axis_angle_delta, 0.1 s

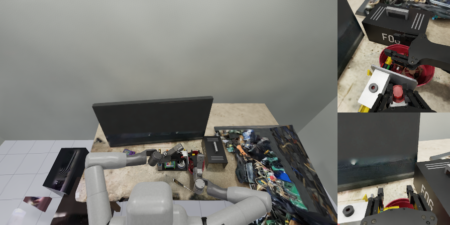R 478 -256 153, 99 -7 -12, -7 -100 0, 45. L 434 -157 157, 34 -75 -57, -91 -41 0, 18. Camera -82 -40 1149, 70 -2 -72, -2 -100 1

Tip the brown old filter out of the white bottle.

right position: 0.0 0.0 0.0; rotation: 0.93 0.20 -0.30 0.1; gripper: 4.4
left position: -0.1 0.0 1.5; rotation: -0.74 -0.18 -0.64 0.4; gripper: 0.0
